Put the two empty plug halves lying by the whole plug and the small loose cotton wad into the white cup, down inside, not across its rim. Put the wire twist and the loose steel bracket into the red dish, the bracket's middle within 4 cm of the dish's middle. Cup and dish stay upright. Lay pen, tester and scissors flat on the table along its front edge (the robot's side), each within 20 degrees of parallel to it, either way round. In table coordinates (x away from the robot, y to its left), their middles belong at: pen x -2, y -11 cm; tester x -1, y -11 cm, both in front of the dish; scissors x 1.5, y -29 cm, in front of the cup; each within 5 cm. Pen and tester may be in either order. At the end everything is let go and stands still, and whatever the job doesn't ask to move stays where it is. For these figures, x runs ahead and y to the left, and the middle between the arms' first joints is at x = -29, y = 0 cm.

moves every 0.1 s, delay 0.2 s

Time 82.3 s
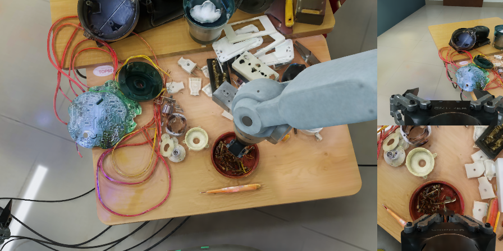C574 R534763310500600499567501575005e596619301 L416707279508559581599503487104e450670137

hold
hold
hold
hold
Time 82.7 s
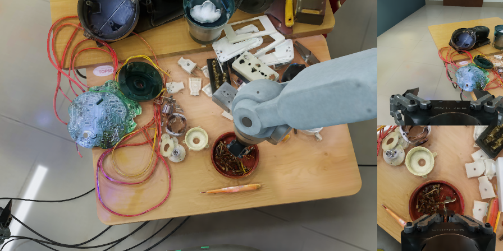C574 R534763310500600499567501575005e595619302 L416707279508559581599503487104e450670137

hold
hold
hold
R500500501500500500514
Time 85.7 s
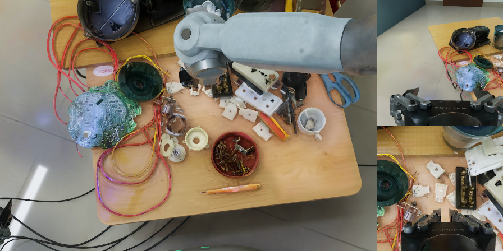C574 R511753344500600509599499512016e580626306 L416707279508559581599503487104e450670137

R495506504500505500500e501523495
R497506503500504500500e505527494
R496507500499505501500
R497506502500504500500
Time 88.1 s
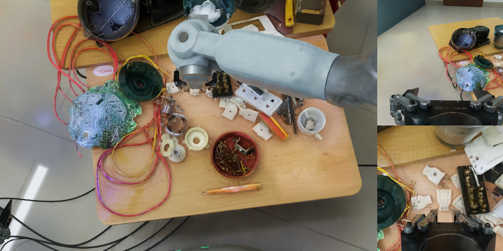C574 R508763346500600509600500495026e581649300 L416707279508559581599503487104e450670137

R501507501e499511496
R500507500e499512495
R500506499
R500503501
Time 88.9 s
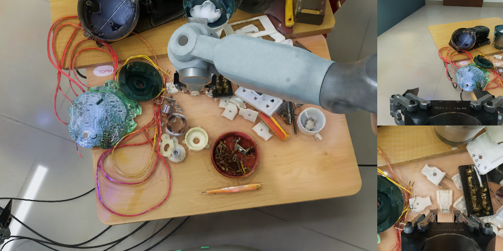C574 R508767347500600509600500495026e580653298 L416707279508559581599503487104e450670137

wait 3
R500500500500500500484
R500500500500500500484
R500500500500500500488
R500500500500500500488
R500500500500500500488
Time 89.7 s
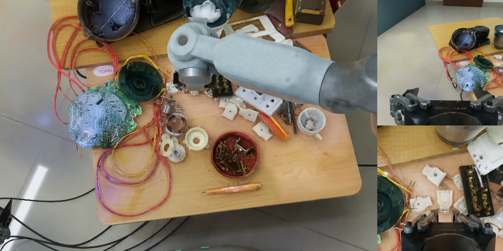C574 R508767347500600509600501495023e580652298 L416707279508559581599503487104e450670137

R500487500
R500474500
R502456502500499500490
R504447501500498500490
R514458497500497500490e526488497
R523474491e531494491
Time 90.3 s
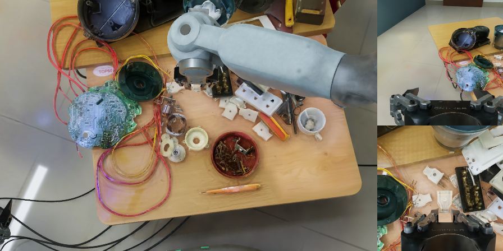C574 R509755346501600508600500496023e584648299 L416707279508559581599503487104e450670137

R528485487498498500490
R529490486498498500490
R531494488499498500490
R533498486
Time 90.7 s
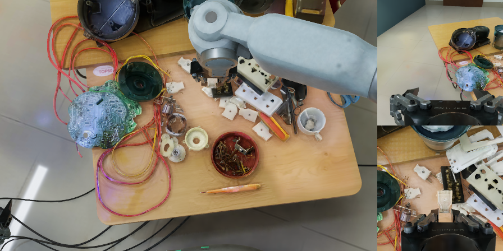C574 R519745343500600507600500499023e596644297 L416707279508559581599503487104e450670137

R520499491
R520500490499498500490
R527500487
R537501486499499500490
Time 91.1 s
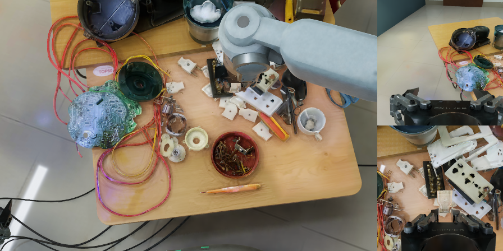C574 R530744339500600506600500501023e606642292 L416707279508559581599503487104e450670137

R520501489
R520500489499499500490
R527500487499498500490e520487487
R536501486498498499490e524485483
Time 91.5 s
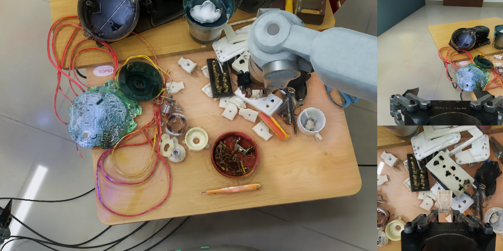C574 R541744335500600505600500502023e615639287 L416707279508559581599503487104e450670137

R521498492
R520498492
R527499489500499501490
R536500486499499500490
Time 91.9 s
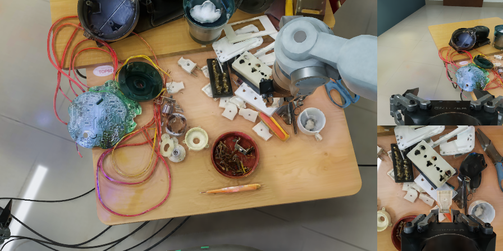C574 R552744331500600503600500505023e623635281 L416707279508559581599503487104e450670137

R521500489
R519502490499499500490
R523504489499498500490e512488488
R528506489e512487488
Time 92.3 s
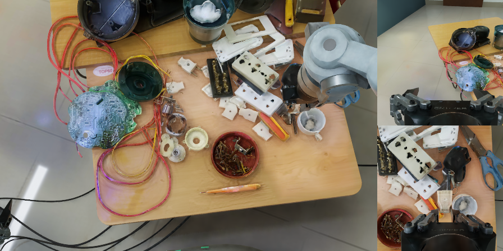C574 R562744327500600502600500506023e630633274 L416707279508559581599503487104e450670137

R521502492499499500490
R513501495
R507505498
R504509498499499500490
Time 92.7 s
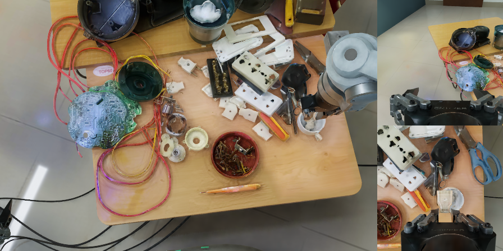C574 R571746323500600501600500508023e634629270 L416707279508559581599503487104e450670137

R506510497e498494505
R505508498e497492506
R505505501
R504505501500499499490
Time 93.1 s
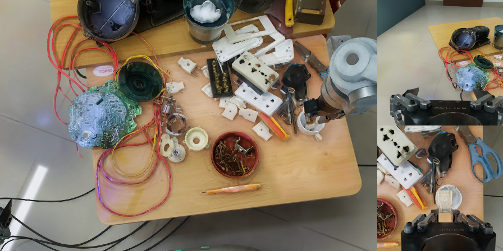C574 R573750322499600499600501509023e634629270 L416707279508559581599503487104e450670137

R503505500
R503506498
R503506498e497492505
R502503499e497491505
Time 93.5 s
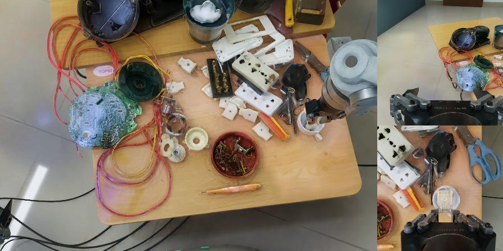C574 R574752322500600500600500510023e633628271 L416707279508559581599503487104e450670137

R502499502
R500499502
hold
hold
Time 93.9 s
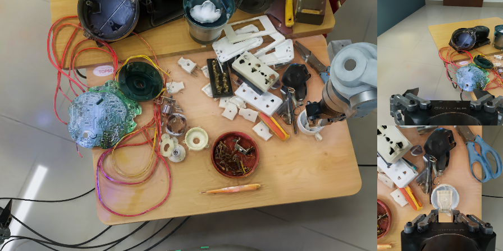C574 R575753322500600499600500510023e633626273 L416707279508559581599503487104e450670137

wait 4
R501503500
R502507499
R502510498
R501510498
R500508499e495494508
R500505498e495491508
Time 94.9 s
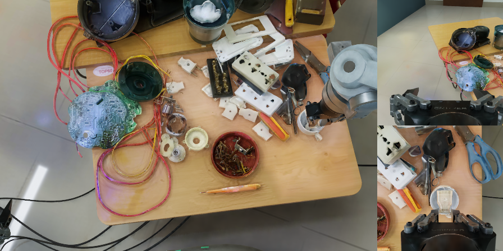C574 R575755322500600500600500510023e632626273 L416707279508559581599503487104e450670137

R502503500
R500505500
R500507500
R500508498
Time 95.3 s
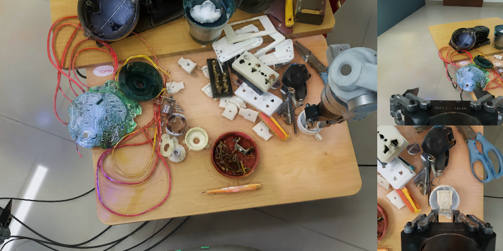C574 R575757322500600499600500509023e630625275 L416707279508559581599503487104e450670137

R501505498e496495506
R500502499e497493505
hold
hold
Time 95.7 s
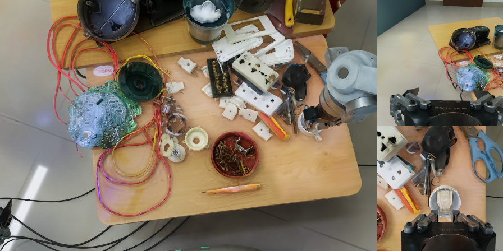C574 R575759321500600499600500509023e629625277 L416707279508559581599503487104e450670137

hold
hold
R500500499500500501514
hold
hold
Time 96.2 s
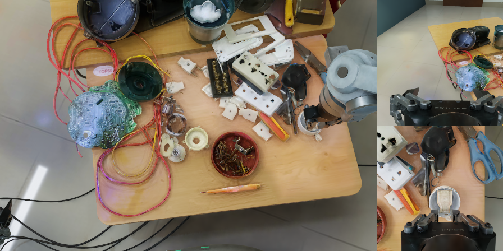C574 R575759322500600499600500510024e629624277 L416707279508559581599503487104e450670137

R500500499500499500493
R500500499500499500491
R500500499500500500494
hold
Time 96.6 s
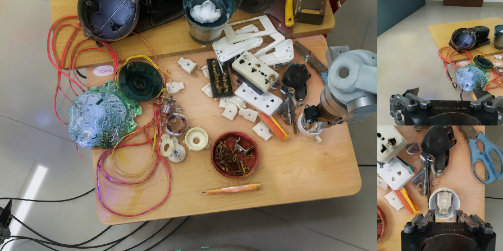C574 R575759322500600500600500510030e629624277 L416707279508559581599503487104e450670137

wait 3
R500492500
R500483500
R493483512500499500500
R485486523500498500500
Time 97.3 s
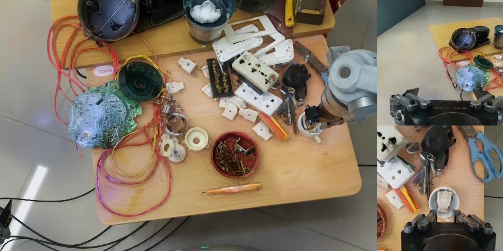C574 R576757321500600499600500510027e629623277 L416707279508559581599503487104e450670137

R484492528501498500500e481493522
R488497525501498500500e481492520
R493499520
R496499512
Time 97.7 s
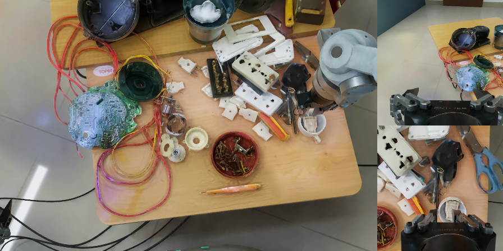C574 R570753328499600499599501512027e626621281 L416707279508559581599503487104e450670137

R496500510
R494500510500499500500e487492512
R494500510e486490513
R498499510
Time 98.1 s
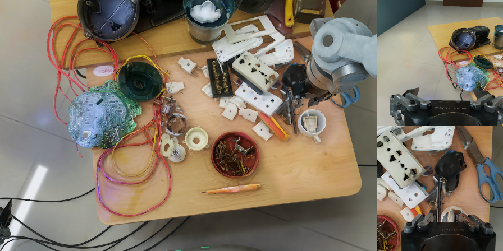C574 R568753333500600499599501513027e621620285 L416707279508559581599503487104e450670137

R498500508
R496500507
R496500507500499500500e488491509
R496500506e486489510
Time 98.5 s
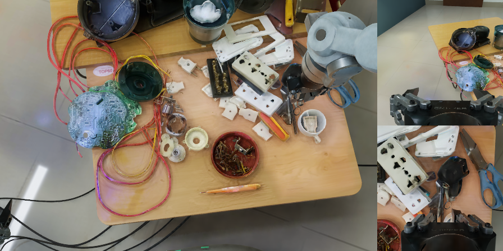C574 R566753336500600499599500513027e617618289 L416707279508559581599503487104e450670137

R499499507
R500500504
R500500502
hold
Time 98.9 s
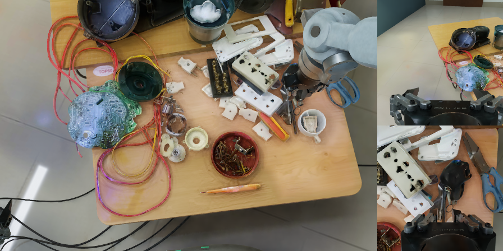C574 R565753338500600499599500514027e614616292 L416707279508559581599503487104e450670137

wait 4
R500506500500500500490
R500513500500500500490
R500517499500500500493
R501517499e489503507
R501511499e489498507
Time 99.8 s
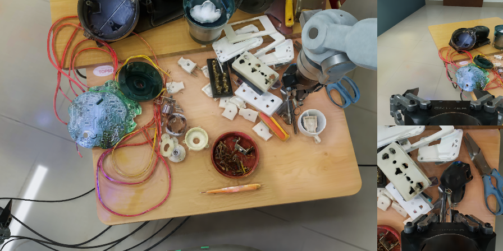C574 R565756338500600500599500514018e612617293 L416707279508559581599503487104e450670137

R503507500
R501507502
R501509500
R501508498
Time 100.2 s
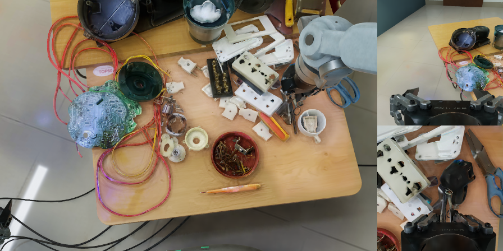C574 R565760338500600500599500514017e609617295 L416707279508559581599503487104e450670137

R501507499e491498506
R500508499e489497507
R502506500
R502504501
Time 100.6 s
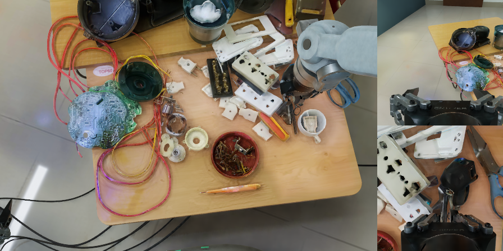C574 R565764338499600499599501514017e607618296 L416707279508559581599503487104e450670137

R501503500
R500502499
R500502498
R500502498
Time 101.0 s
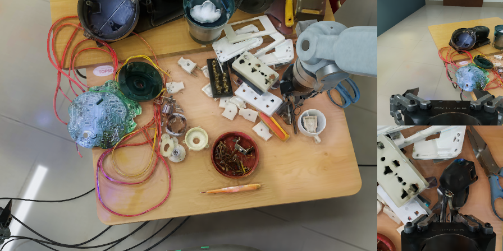C574 R565765338500600500599500514017e606618297 L416707279508559581599503487104e450670137

R500501498
hold
hold
R500500499500500500482
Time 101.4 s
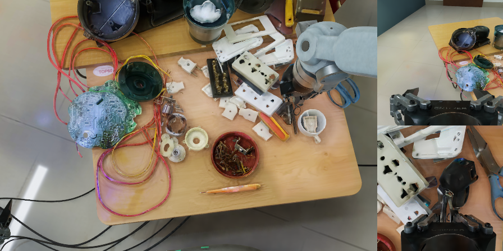C574 R565765338500600500599500514017e606619297 L416707279508559581599503487104e450670137

R500500500500500500482
R501500500500500500491
R501500500500500500494
R500500500500500500494
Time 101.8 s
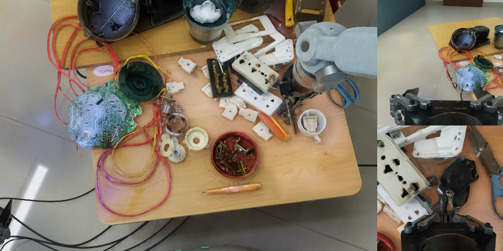C574 R565765338500600500599500514006e606619297 L416707279508559581599503487104e450670137

R500500500500500500494
R500489500
R500478500
R499472502
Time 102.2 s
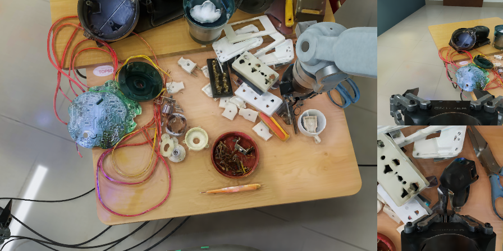C574 R565765338500600499599500514006e606618296 L416707279508559581599503487104e450670137

R499472501
R492476491499492500494
R485481482499484499494
R478489474499482500494
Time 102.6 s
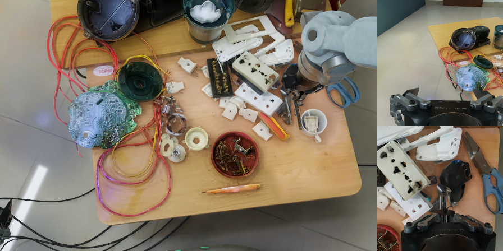C574 R565755338500600499599500516006e609612295 L416707279508559581599503487104e450670137

R476495471499481500494e484483507
R476498469499481499494e478482510
R478498471499481499494
R479499471498481500494
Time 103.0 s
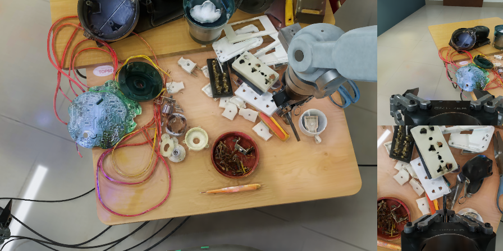C574 R557751328502600499591499541006e606606296 L416707279508559581599503487104e450670137

R479499471498481499494e475487510
R477499470499482499494e468484512
R478498471500481499494
R480499470499481499494
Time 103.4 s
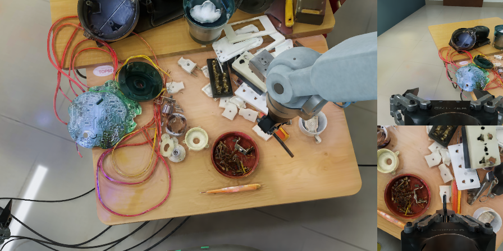C574 R549751316504600498577499564006e598602299 L416707279508559581599503487104e450670137

R478499470498481499494
R478499470498481499494e460487509
R478499470499481500494e456486508
R481498472500481499494
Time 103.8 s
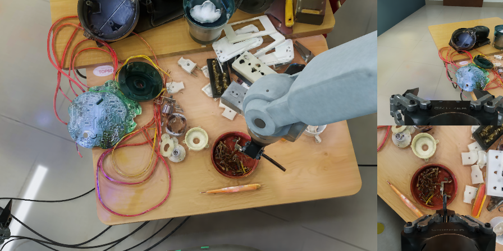C574 R540751304506600498556498583006e587599302 L416707279508559581599503487104e450670137

R481499471499482499494
R479501471498481499494
R480503470498481499494
R481511473499481499494
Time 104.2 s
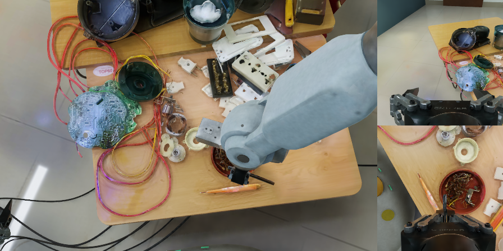C574 R532751293507600499531498595006e572597305 L416707279508559581599503487104e450670137

R485517477499483499494
R492513485499490499494
R497514494499492499494e496517503
R498517499500490499494e498519503
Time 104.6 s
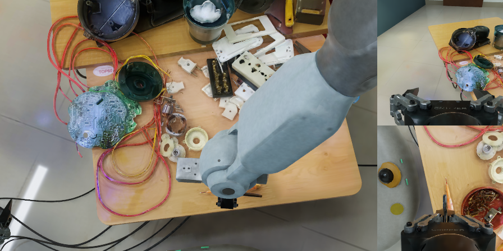C574 R525755283508600500507500600006e561602307 L416707279508559581599503487104e450670137

R498517497499492500494
R498513498499494500494
R500510499500496499494
R499508499
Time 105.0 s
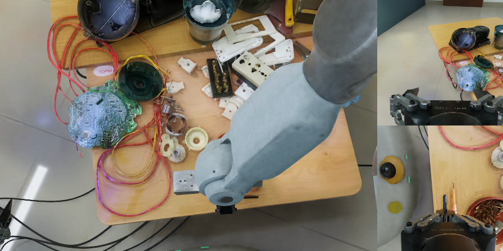C574 R524761282509600500494500600006e559608307 L416707279508559581599503487104e450670137

R500507500e504509501
R500506502e507509501
R499506501
R499506501
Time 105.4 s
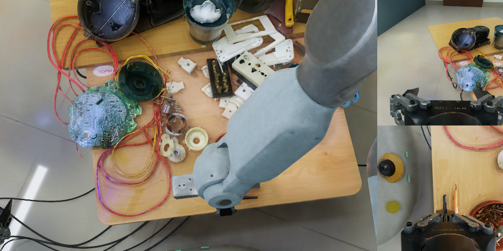C574 R524764282510600501491500600006e558611308 L416707279508559581599503487104e450670137

R500506501
R500504501
hold
hold
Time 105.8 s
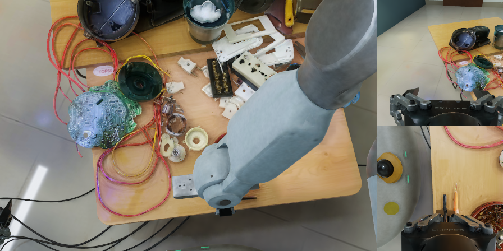C574 R524766282510600500492500600006e559613308 L416707279508559581599503487104e450670137

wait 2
R500500500500500501514
R500500500500500501510
R501500499500500500507
hold
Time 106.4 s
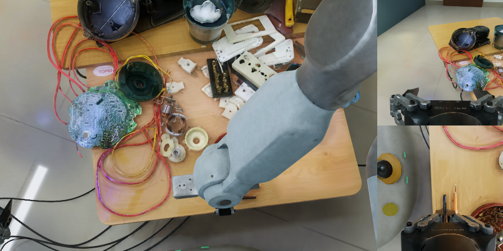C574 R524767282509600501491500600011e559614308 L416707279508559581599503487104e450670137

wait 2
R500489499
R500478500
R494466516500498502500
R490461529499497504500
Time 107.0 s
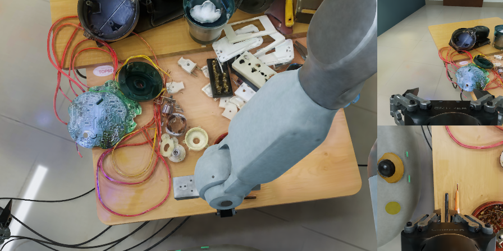C574 R524764281509600500491500600015e559611308 L416707279508559581599503487104e450670137

R488474539501497504500
R488491539501498504500
R488498539500499504500
R493498530
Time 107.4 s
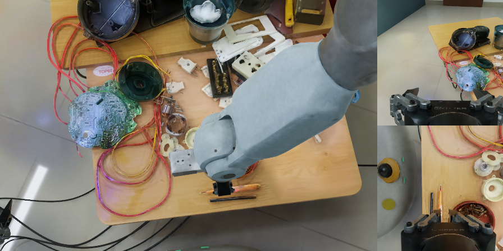C574 R521753291505600499487502599015e563599306 L416707279508559581599503487104e450670137

R492498531501499502500
R489500533500498503500
R488499542502499503500e505505501
R493499529501499502500e507506501
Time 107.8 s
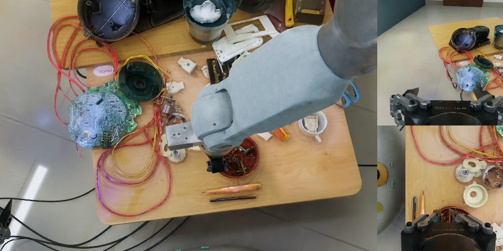C574 R516753302501600498485502599015e563598306 L416707279508559581599503487104e450670137

R492500526500499503500
R489500531500498503500
R489500540501499503500
R492500528e507511502
